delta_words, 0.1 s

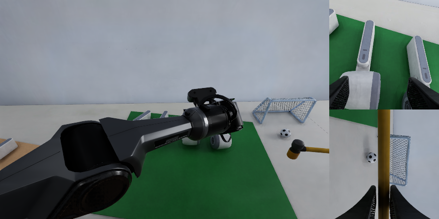R 453 311 255, -1 40 92, -1 -92 40, 12. L 125 367 422, -1 71 70, 99 -9 10, 64. Camera 470, 1 59 81, 100 -2 0

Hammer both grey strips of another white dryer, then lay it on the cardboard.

R right 0 close 12 L right 35 down 4 near 20 tipaway 3 cw 5 tipleft 2 open 1
